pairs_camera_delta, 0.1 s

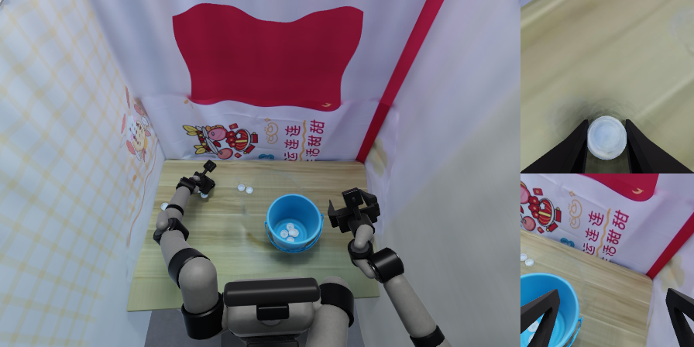R 253 73 846, -11 -59 80, 93 -34 -13, 89. L -233 48 1357, 35 7 94, 80 51 -33, 30. Camera 1179, -1 -54 -84

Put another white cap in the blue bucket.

L: position x=-2 y=-1 z=-1 rotation rx=+0.1 ry=-0.3 rz=-0.1 grip=-11
